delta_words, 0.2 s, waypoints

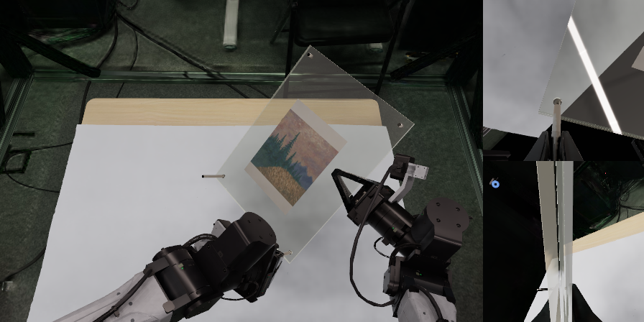R 170 623 331, -62 8 78, 55 75 36, 5. L 56 697 209, 56 75 35, 35 -60 72, 10. Camera 849, 0 86 50, 100 1 0

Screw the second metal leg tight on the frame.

R right 0 close 5 L left 1 away 1 tipleft 1 close 10
